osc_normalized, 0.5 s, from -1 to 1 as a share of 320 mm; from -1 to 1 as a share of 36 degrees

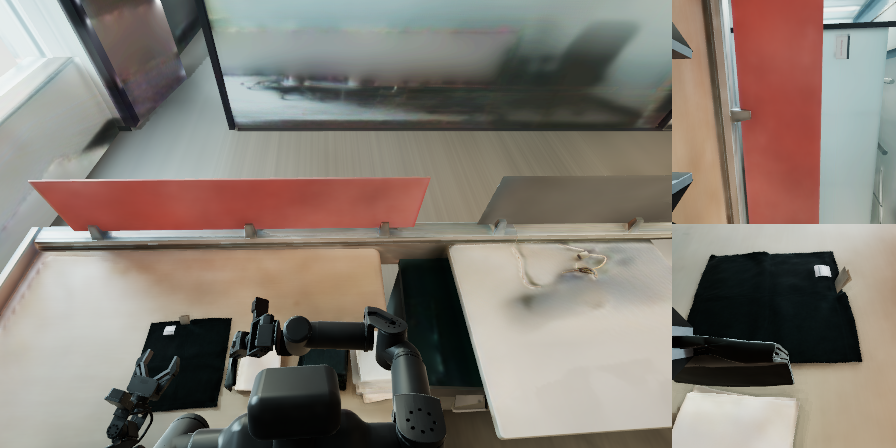R 304 233 180, 0 58 -81, 0 -81 -58, 9. L 295 442 213, 97 -25 1, -25 -97 0, 82. Camera -54 -57 1277, 63 -3 -78, -3 -100 2

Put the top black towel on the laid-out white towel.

[0.000, -0.195, -0.217, -0.505, 0.000, -0.001, 1.00, 0.000, 0.000, 0.000, 0.000, 0.000, 0.000, -0.52]
